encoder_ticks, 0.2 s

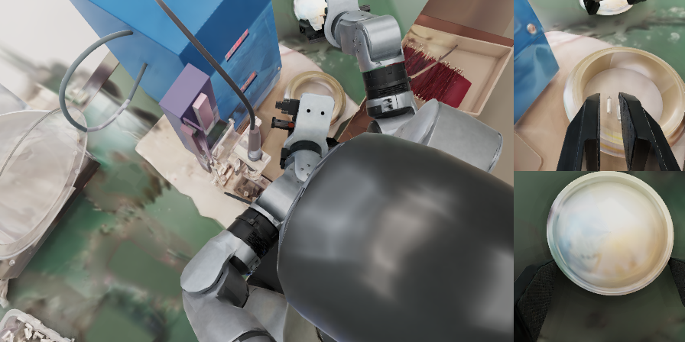R joints -15 -12 -48 -10 10 72 -4, 228 -386 11, 48 -44 -76, -68 -74 0, 79. L joints -56 -3 -91 10 -59 17 36, 165 -217 42, 37 -79 -49, -91 -40 -5, 12. Camera 98 51 718, 11 -18 -98, -85 -53 0
1882,1906,1505,1937,2167,2865,2006,79,1412,2020,1008,2162,1380,2245,2455,12

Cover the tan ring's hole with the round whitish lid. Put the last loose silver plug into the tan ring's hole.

1882,1906,1505,1937,2167,2865,2006,75,1413,2039,995,2131,1394,2232,2449,12
